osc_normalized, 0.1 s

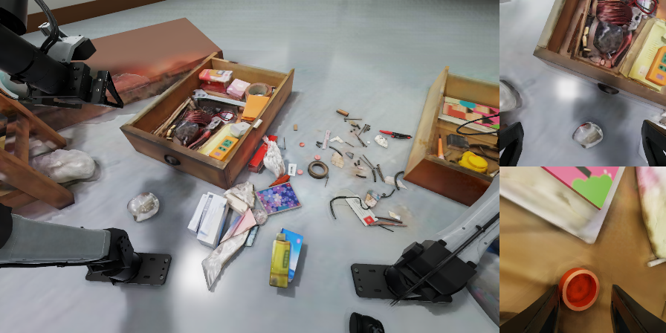R 422 -809 38, 38 -43 -82, -8 -89 44, 44. L 272 361 298, 46 -3 -89, -2 -100 2, 98. Camera -86 -7 557, 60 7 -80, 6 -100 -4

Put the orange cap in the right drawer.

[0.000, 0.000, 0.000, 0.000, 0.000, 0.000, 0.09, 0.000, 0.000, 0.000, 0.000, 0.000, 0.000, -1.00]
